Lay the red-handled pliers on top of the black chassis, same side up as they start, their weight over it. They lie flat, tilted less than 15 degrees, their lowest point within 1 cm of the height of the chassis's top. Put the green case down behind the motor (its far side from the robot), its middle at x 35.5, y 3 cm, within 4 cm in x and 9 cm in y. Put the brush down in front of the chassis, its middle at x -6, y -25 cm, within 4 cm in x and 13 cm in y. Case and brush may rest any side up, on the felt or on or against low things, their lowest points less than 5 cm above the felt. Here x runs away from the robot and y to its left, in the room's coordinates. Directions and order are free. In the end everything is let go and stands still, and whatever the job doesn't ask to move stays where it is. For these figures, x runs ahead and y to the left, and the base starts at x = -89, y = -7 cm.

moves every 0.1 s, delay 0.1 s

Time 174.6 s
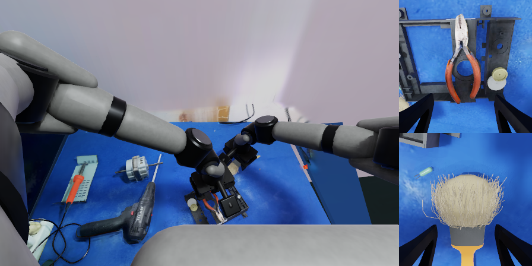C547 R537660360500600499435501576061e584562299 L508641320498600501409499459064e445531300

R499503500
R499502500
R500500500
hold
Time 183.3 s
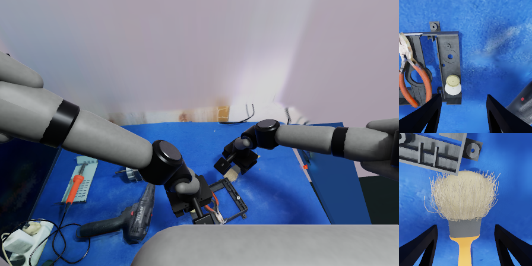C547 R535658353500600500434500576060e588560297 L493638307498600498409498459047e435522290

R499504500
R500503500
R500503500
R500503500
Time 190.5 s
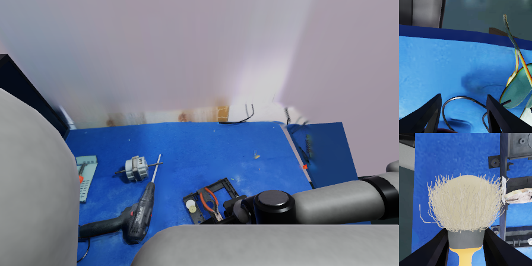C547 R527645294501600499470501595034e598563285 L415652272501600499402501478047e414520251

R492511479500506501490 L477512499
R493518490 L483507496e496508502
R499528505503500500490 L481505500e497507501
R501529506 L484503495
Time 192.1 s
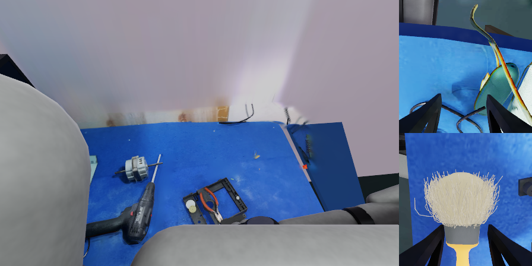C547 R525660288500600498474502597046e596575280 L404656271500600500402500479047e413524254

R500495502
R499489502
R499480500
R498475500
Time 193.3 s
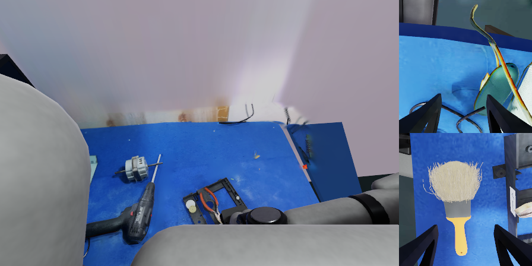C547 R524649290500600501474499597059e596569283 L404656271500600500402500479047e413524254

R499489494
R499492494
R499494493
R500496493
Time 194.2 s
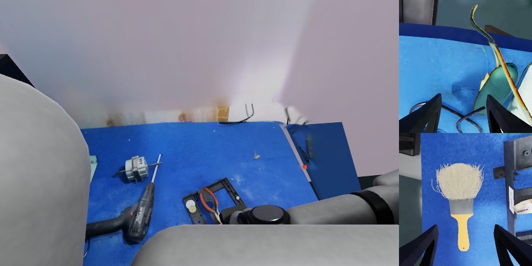C547 R524646289499600500474500597059e597568284 L404656271500600500402500479047e413524254

R501498499
R500499499
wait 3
L498498500508500501500
L497498500515500503500
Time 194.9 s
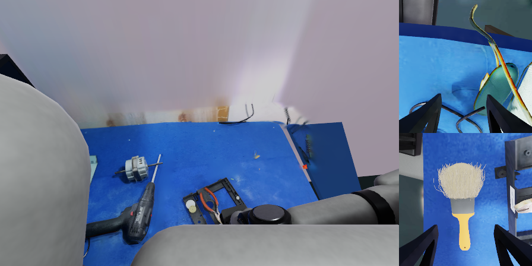C547 R524646289500600500474500597059e597568284 L402656273498600506402499479047e413524253

L499498492515499503500
L503499492515500502500
L501498496517500503500
L501498495516500503500
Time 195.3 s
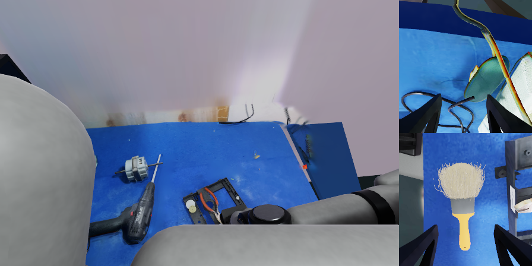C547 R524646289500600500474500597059e597568284 L400655272492595531402498478047e413525250

L502499493515500502500
L501499495516500503500
L500501494514500502500
L500502493512500502500
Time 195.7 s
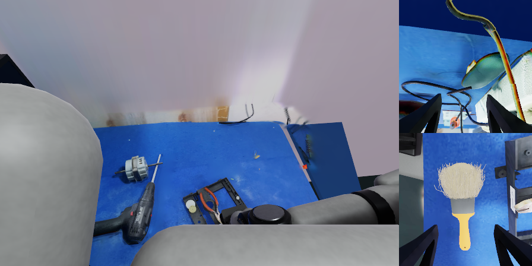C547 R524646289500600500474500597059e597568284 L400654272488584553402499478047e412531251

L498502495509499501500
L496503496507498501500
L497502500505499500500
L497503501504499500500
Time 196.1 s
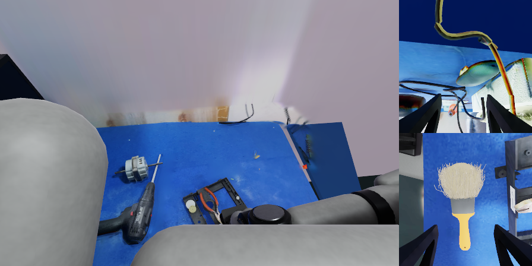C547 R524646289500600500474500597059e597568284 L398654270486578562402500478047e411538252

L495503502505498501500
L496503502504499501500
L498504502
L496504505e498502497
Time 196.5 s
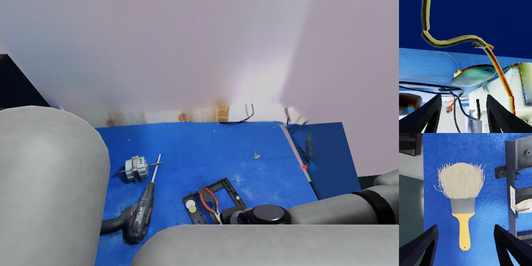C547 R524646289500600500474500597059e597568284 L396655270485574565403500478047e411542253

L497503505e498500497
L498501498
L498500496
L499500497
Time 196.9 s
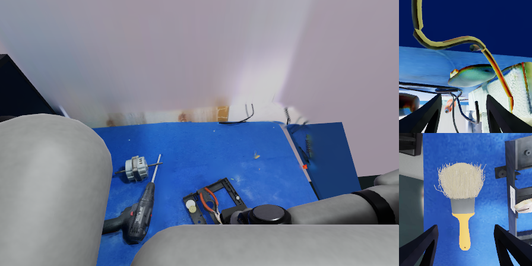C547 R524646289500600500474500597059e597568284 L395656272485573567402500478047e411542252

L499500498
L499500498
hold
hold
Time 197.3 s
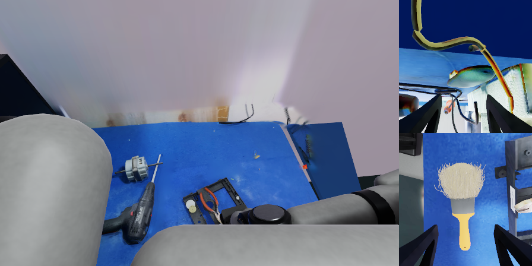C547 R524646289500600500474500597059e597568284 L395656272484574566403500477047e411543252

hold
L499502500
L499504501
L500506501
L499506504
L500505504
L501505503
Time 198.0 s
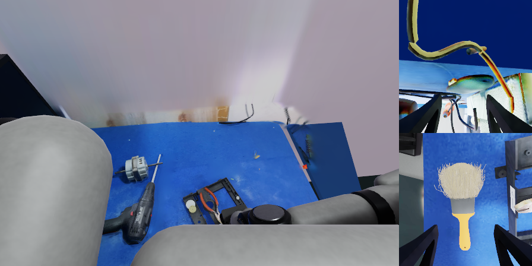C547 R524646289500600500474500597059e597568284 L395658271484574565403500477047e411544252

L501505502
L501504502
L501503503
L500503503
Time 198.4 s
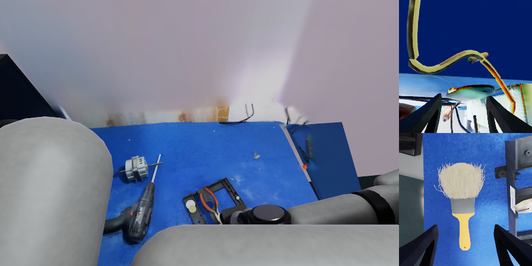C547 R524646289500600500474500597059e597568284 L395660271484574565403499477047e411546253

L501503503
L500503503
L500500500500500500500
hold
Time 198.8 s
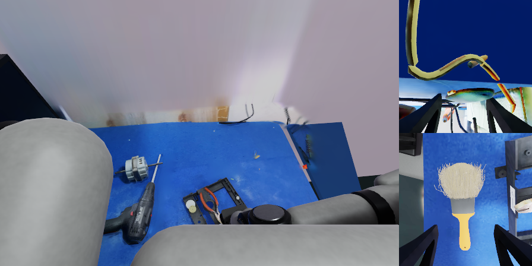C547 R524646289500600500474500597059e597568284 L395660271484574565403500477046e411546253

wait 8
L500500501
L500500503
L500500502500500500468
L500500502500500500468
L498500501500500500481
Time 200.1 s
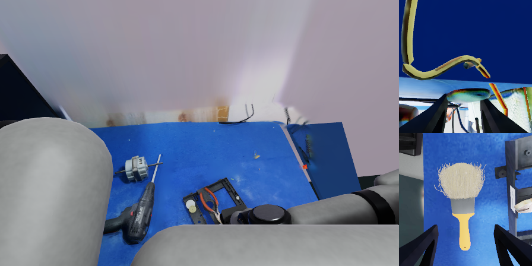C547 R524646289500600500474500597059e597568284 L396660271485574565403500478033e411546253

L498500501500500500483
L498500502500499501483
L498500502500499501483
L498500501
L498500501
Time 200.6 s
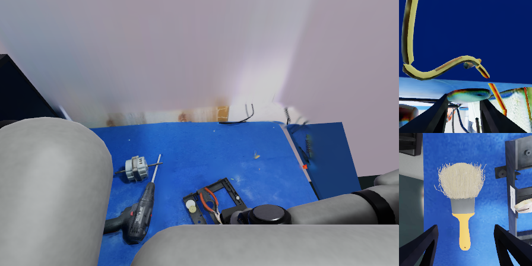C547 R524646289500600500474500597059e597568284 L396660271485574565403500478033e411546253

L498500501
L498500501
L498500501
L498500501
L498500501
L498500502
L499498502
L500497501
L505497501501497500490
L507497501501494500490
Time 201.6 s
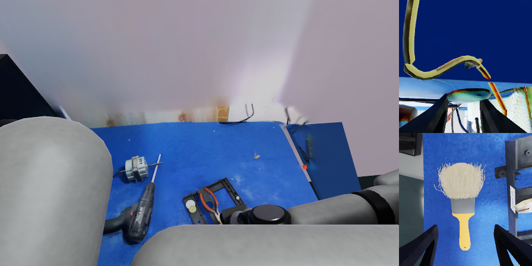C547 R524646289500600500474500597059e597568284 L395660271482574564403498475033e411545253

L512497501501493499490
L515497501501493498490
L514497502502491499490
L512497503502489499490
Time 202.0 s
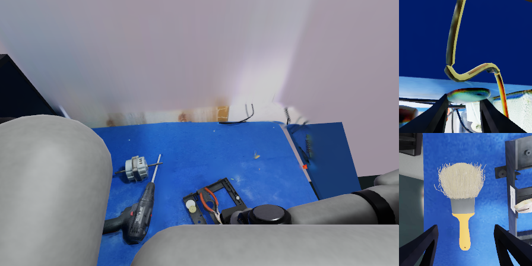C547 R524646289500600500474500597059e597568284 L400660270475575561407499464033e411545253

L511497502502485499490
L511497504502483500490
L512497502501483500490
L512497503502483499490
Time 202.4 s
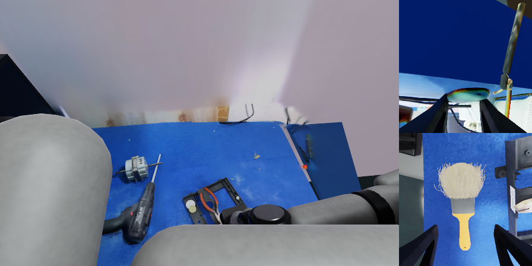C547 R524646289500600500474500597059e597568284 L404660269462575554417498444033e411545253

L512497503502483499490
L512498503502483500490
L508500504502490500490
L504502504502497499490
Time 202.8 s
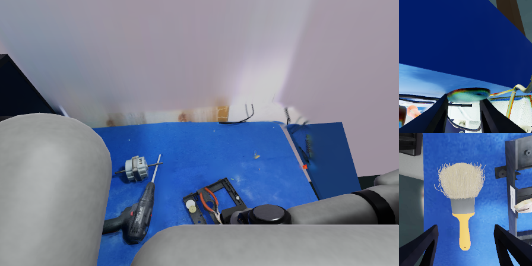C547 R524646289500600500474500597059e597568284 L408660269452575545431499428033e411546253

L500501504502500500517
L499500504502500500517
L500499505502500500514
L504500507
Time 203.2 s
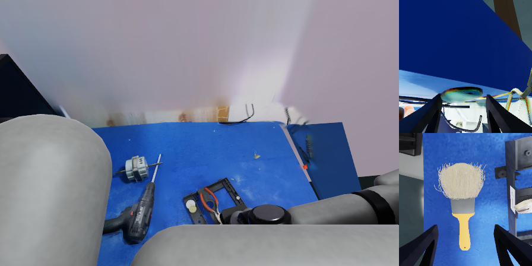C547 R524646289500600500474500597059e597568284 L407660268450575544432498427047e411547253

L504500508
L504500508
L503499507
L503493507
L504488507
L502489505496504495500
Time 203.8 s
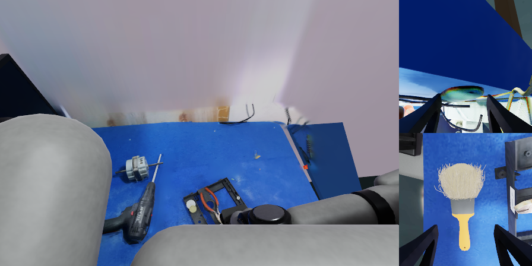C547 R524646289500600500474500597059e597568284 L408659270451574546432500427048e411544253

L500494499489506491500
L496493502489506490500
L496494503489506491500
L497494505490506490500
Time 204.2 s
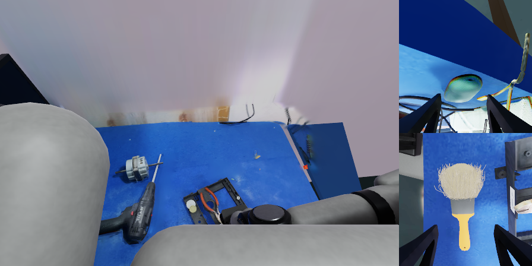C547 R524646289500600500474500597059e597568284 L409659268466588533425496434048e411533251

L498494505490506490500
L498494504489506490500
L497495504489506490500
L495495505489506490500
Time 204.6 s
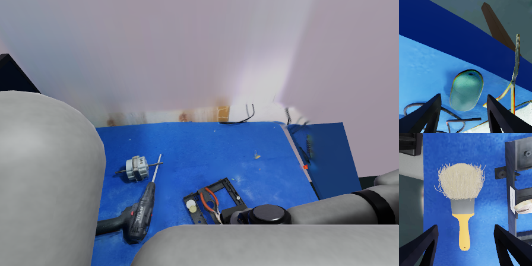C547 R524646289500600500474500597059e597568284 L410658268483597518418497442048e412525249

L496495503489506490500
L498496502489505490505
L499497502489505490505
L500498504494503494500
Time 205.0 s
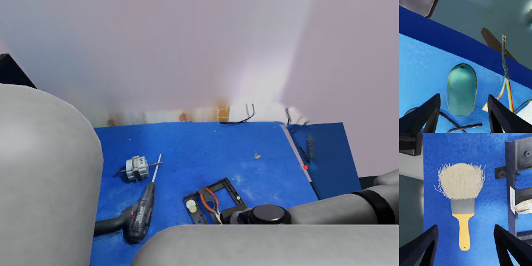C547 R524646289500600500474500597059e597568284 L409657267498600500413498450052e412523249

L501498506
L501498503
L500498502
L501498502
L501499502
L500499502
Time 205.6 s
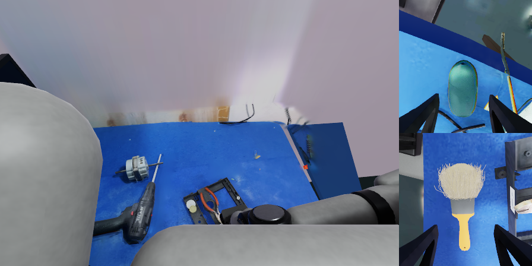C547 R524646289500600500474500597059e597568284 L409657268499600499413499451052e412524250

hold
hold
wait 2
L500502500501501500500
L501505500
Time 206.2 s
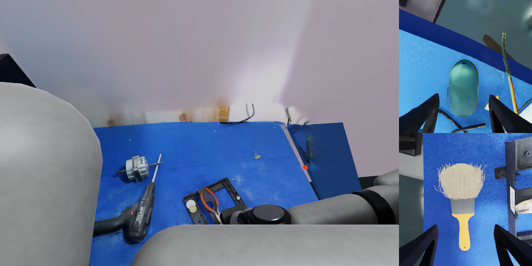C547 R524646289500600500474500597059e597568284 L409657269500600500413500450052e412524251

L501505500
L501505498499502500500
L499505499
L499505499
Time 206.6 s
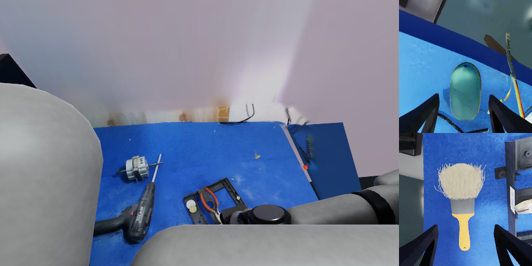C547 R524646289500600500474500597059e597568284 L409659268500600500413500451052e411526251

L500504499
L500503500
L499503501
L499503501
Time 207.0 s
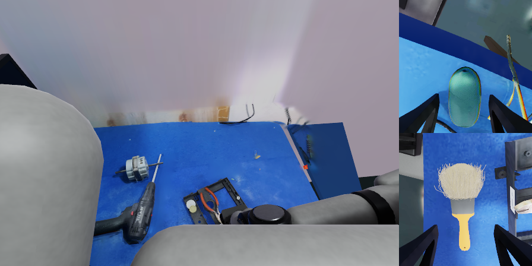C547 R524646289500600500474500597059e597568284 L409661268500600499413500451052e411527252

L500503501
L500503501
L500500500
L500500500500500500500
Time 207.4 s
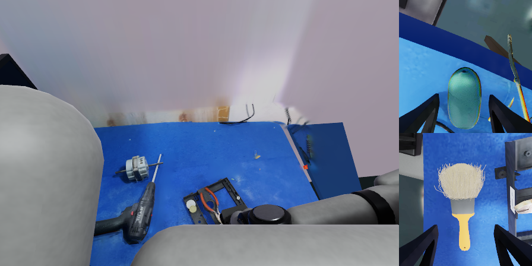C547 R524646289500600500474500597059e597568284 L409661268501600499413500451052e411527252

L501499500
L500498500
L501497500
L500498500
L498498499
L498498499
L499498499500500501463
L499498499500500501463
L500498499500500500477
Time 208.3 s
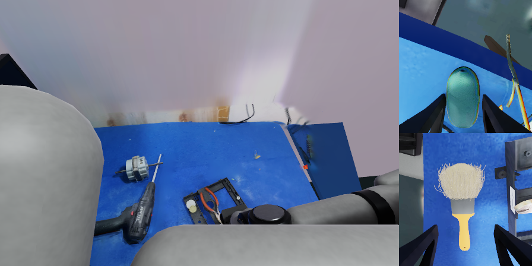C547 R524646289500600500474500597059e597568284 L409661268500600499413500451029e411527252

L499499499500500500487
L500499499500500500487
L500499499500500500487
L500497500
L500495500
L500489500
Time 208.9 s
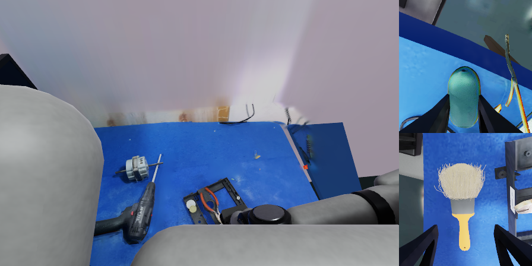C547 R524646289500600500474500597059e597568284 L409659269500600500413500451029e412525251

L501484500
L500472498
L499463497
L496475498
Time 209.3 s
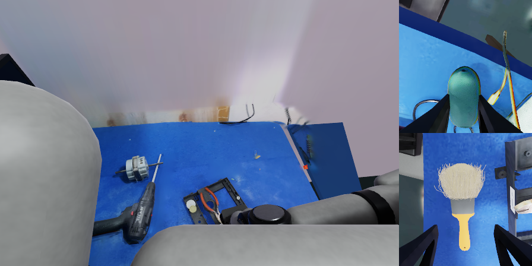C547 R524646289500600500474500597059e597568284 L410650269502600500413501451029e412520248

L496491499
L500500497
L500501497
L501501497
L500500497
L500500497
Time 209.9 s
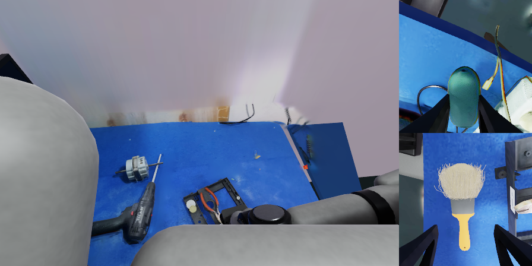C547 R524646289500600500474500597059e597568284 L409648269500600501413501451029e414516245

L501500498
hold
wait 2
L502491505
L504482511
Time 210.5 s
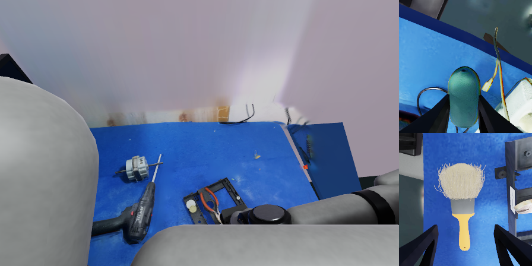C547 R524646289500600500474500597059e597568284 L409648268501600498413500451029e414515244

L506472524501498501490
L506467534502496501490
L510473539503490500490
L510482538502484501490
